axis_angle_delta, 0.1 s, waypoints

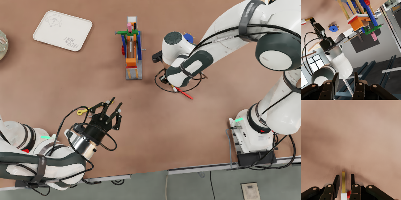R 258 -168 24, -7 -5 -100, 42 -91 1, 25. L 76 91 281, 81 -58 -7, 54 69 47, 32. Camera -210 -24 1088, 33 -2 -94, -9 -100 -1

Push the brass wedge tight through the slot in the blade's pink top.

right position: -0.3 0.3 -0.8; rotation: 0.96 0.29 0.04 0.8; gripper: 2.4
left position: 0.0 0.0 0.1; rotation: -0.97 -0.21 0.11 0.3; gripper: 3.2
